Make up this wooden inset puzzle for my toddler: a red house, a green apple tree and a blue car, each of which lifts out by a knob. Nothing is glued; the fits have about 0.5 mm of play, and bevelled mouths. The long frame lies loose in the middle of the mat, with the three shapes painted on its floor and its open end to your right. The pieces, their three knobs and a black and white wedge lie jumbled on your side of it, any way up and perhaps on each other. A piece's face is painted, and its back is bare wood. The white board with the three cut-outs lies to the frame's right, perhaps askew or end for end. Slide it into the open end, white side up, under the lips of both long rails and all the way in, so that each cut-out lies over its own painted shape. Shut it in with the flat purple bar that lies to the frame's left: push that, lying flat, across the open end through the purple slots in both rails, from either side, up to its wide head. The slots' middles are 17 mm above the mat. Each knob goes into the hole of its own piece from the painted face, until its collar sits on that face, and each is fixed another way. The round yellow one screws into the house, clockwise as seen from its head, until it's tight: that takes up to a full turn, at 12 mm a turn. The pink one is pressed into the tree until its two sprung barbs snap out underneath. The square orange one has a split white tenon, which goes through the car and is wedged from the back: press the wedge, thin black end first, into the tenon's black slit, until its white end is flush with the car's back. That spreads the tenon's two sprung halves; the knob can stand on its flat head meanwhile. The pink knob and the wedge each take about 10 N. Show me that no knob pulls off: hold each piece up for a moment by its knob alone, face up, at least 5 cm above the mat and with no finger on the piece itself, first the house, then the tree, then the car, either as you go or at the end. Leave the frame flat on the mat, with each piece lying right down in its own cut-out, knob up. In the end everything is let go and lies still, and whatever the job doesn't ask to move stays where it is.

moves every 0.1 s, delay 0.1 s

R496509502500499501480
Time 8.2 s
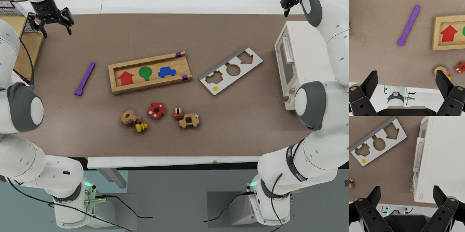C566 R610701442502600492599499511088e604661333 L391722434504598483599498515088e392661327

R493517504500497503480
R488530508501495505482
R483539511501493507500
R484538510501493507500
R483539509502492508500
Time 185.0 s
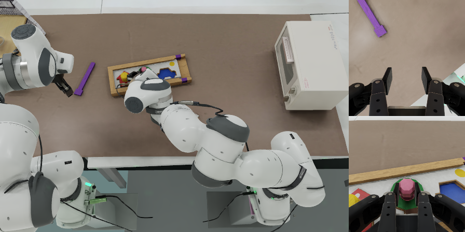C566 R464788442500557582600499500028e533699314 L394752392500600500570500429049e408669273

R501509502499498500490
R501509502
R501508502
R501507502
R501507502
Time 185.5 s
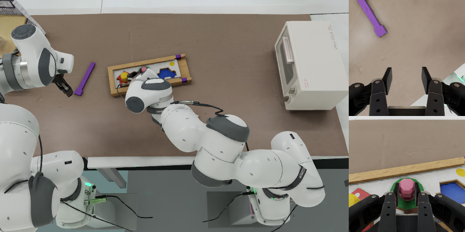C566 R464789442499558582600500502028e533699314 L394752392500600500570500429049e408669273

R501507502
R501507502
R501507502
R501507502
R502508500
R502510499
R503511497499499499490
R503513496
R504515495498499499490
R504518495
R504520494498499498490
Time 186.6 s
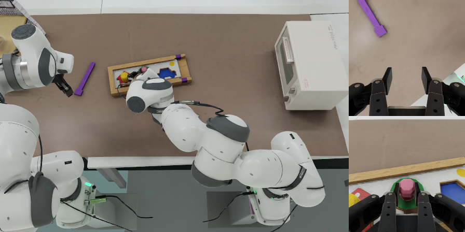C566 R464789442498558582600501502028e533699314 L394752392500600500570500429049e408669273

R505522494497499498490
R505524493497499498490
R505526493497498498490
R505526493497498498490
R505526493497499498490
R504523494498499497490
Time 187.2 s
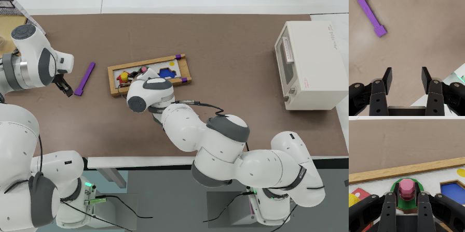C566 R464789442497558581600502503028e533698314 L394752392500600500570500429049e408669273

R504519495498499497490
R503515496499499497490
R502512497
R501508498500499498490
R501505499
R501505499
R501505499
R501505499
R501505499
R501505499
R501505499
R501505499
R500505499
R501499499
R501494499
R501485499
R501475499500500500490
R501466499
R501459499
R502458498
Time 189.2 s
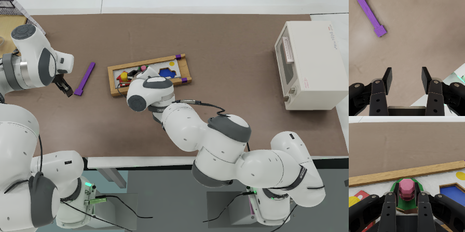C566 R464785442496557582600502504028e534697314 L394752392500600500570500429049e408669273

R504461497
R505467497
R506472496
R506478497
R506482497
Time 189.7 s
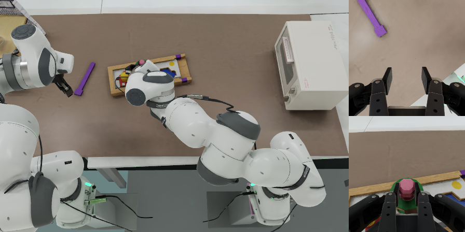C566 R463775442495558582600503504028e538692314 L394752392500600500570500429049e408669273

R505486497
R505488498
R505489498
R505489498
R505489498
R505489498
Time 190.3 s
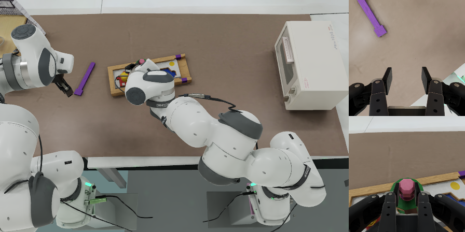C566 R463774442495558581600503504028e539690314 L394752392500600500570500429049e408669273

R504490498
R502493498
R501497499
hold
hold
